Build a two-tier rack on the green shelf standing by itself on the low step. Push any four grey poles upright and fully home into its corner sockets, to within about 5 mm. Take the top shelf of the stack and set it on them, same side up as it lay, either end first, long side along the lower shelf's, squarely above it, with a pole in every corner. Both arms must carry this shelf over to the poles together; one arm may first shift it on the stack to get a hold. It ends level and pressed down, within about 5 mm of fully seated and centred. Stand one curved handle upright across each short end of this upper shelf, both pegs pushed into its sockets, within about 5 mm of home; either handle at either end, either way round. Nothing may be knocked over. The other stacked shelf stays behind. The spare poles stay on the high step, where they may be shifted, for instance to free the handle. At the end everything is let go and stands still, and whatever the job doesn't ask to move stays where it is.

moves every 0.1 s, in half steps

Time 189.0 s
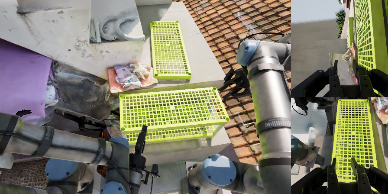C555 R583649357444582489482501598035 L500671330524494597497600507035

hold
R499498511503494499500
R495488545510478494500
R484476595523454487500
R462464650537430481500
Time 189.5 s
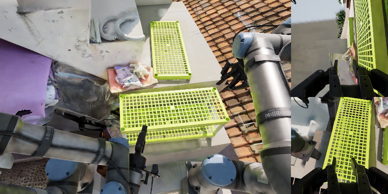C555 R582646368451586487464494593035 L500671330524494597497600507035

R430458694547412479500
R387452728555398477500
R336452748558390476500
R380470660538428484500
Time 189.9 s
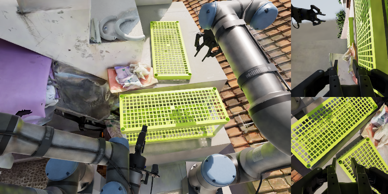C555 R560638407471595493416478549035 L500671330524494597497600507035

R345472658540424485500
R296470660545414483500
R310470642541424487500
R296478612536430487500
